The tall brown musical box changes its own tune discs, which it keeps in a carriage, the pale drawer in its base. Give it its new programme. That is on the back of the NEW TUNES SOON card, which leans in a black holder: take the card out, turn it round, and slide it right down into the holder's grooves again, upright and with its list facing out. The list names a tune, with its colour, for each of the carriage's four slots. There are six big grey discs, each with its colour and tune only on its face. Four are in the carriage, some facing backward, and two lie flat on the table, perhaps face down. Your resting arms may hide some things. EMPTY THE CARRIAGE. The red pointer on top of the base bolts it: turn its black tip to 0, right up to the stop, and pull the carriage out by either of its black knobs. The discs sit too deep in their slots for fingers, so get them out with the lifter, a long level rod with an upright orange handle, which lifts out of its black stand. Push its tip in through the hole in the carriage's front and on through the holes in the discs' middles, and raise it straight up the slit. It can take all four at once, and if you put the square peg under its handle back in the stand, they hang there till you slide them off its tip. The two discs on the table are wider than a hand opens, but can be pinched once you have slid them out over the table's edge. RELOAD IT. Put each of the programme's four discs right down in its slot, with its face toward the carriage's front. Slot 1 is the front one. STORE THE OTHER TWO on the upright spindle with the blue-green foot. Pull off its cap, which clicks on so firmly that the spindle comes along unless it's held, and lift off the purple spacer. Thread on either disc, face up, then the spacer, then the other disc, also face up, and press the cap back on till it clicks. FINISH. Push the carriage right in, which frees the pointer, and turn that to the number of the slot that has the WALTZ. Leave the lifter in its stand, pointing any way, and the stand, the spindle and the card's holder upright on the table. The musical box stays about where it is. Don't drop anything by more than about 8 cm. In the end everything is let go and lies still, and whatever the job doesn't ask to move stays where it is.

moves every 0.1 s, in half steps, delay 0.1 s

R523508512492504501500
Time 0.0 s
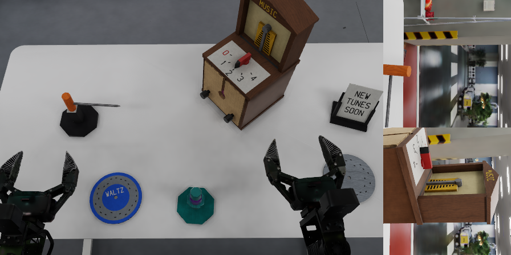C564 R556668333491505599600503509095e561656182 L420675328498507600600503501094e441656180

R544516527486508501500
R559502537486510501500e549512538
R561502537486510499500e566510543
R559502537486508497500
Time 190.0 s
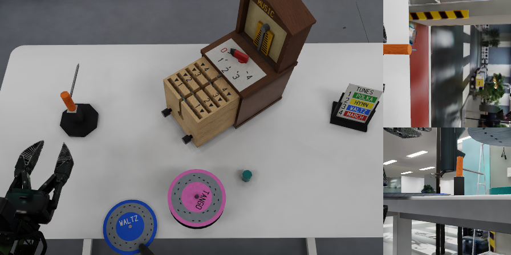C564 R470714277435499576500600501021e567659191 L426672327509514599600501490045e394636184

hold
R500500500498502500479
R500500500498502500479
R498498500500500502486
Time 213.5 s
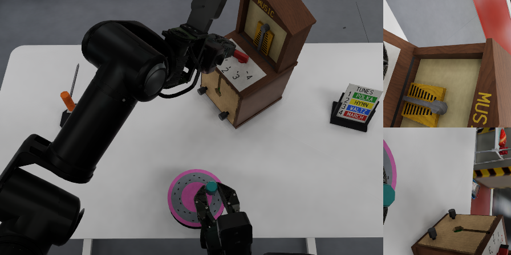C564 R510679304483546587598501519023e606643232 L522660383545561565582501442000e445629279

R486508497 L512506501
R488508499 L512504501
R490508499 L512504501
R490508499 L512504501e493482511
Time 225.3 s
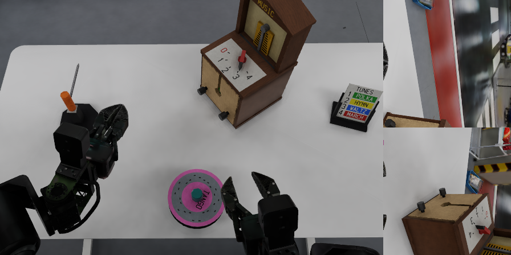C564 R525667305484550585598498520041e616635221 L461667344524530593596504474000e382631227

R496490498 L437516465508490497500
R494490496 L435514465510490497500
R496492498 L435516465508490497500
R498496498 L437516467508490497500
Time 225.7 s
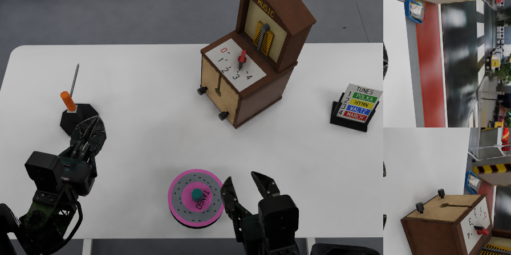C564 R525666305483549585598499520041e616635221 L448668337518522596598502481000e378625219

L446514472508490497500e495492468
L452516476508490497500e502502470
L458510479508490497500
L462510481506492498500
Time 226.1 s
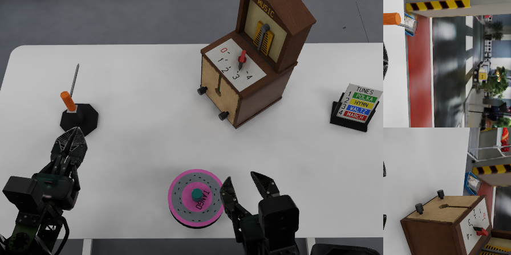C564 R525666305483549585598499520041e616635221 L438670332512515598599501488000e376622214

L471506484
L473506488
L477504492
L481506491
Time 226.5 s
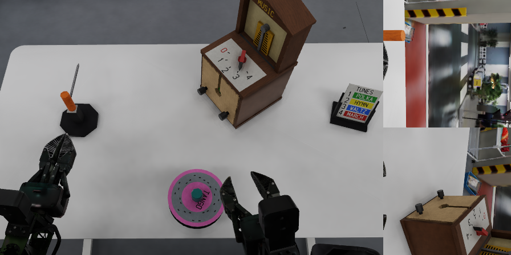C564 R525666305483549585598499520041e616635221 L432671329509513599600500491000e375620212

L485504491
L485502493
L486502495
L485504493
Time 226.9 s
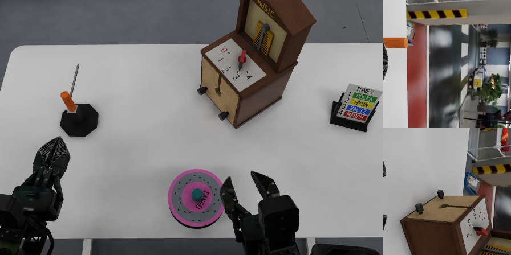C564 R525666305483549585598499520041e616635221 L429671328509513599600500491000e374618212

L492502495
L492502497
L488502495
L490502497
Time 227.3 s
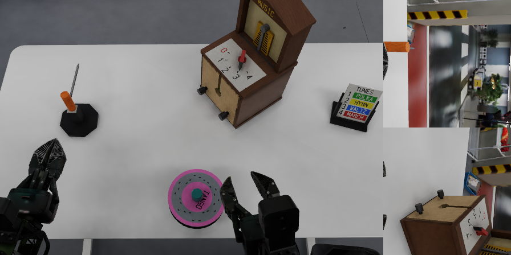C564 R525666305483549585598499520041e616635221 L427671327509513599600500491000e374616212

L496502498
hold
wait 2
L500500500502500500540
L500500500502500500540
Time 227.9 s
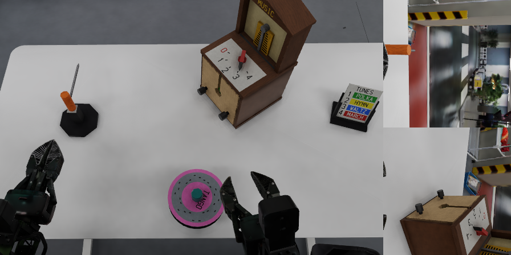C564 R525666305483549585598499520041e616635221 L426672326509513599600501491003e373615212

L500500500500500500540
L502500500500500500526
L502500500500500500514
L500500500500500500507
